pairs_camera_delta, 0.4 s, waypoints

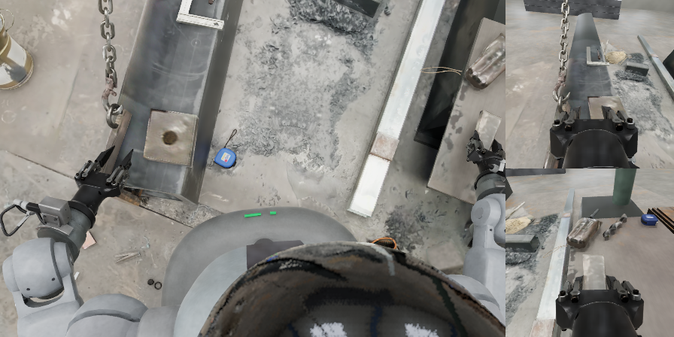R 576 -78 982, 32 -60 73, 91 41 -6, 44. L -286 -37 858, 22 -68 70, 97 19 -12, 41. Camera 1240, 0 -19 -98

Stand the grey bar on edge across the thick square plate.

R: position x=-90 y=-29 z=-71 rotation rx=+10.4 ry=-6.5 rz=-5.6 grip=-44 | L: position x=+54 y=-44 z=-17 rotation rx=-1.0 ry=+5.4 rz=+2.1 grip=-1
